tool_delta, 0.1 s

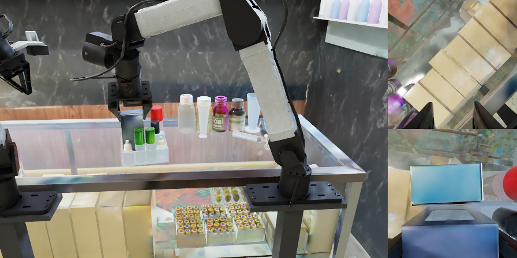R -165 284 770, -8 91 40, 98 0 19, 61. L -428 206 758, 24 93 28, 74 1 -67, 33. Camera 409, 0 39 92, 100 0 0

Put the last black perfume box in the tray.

R498500509499501500498 L500500500500500500499
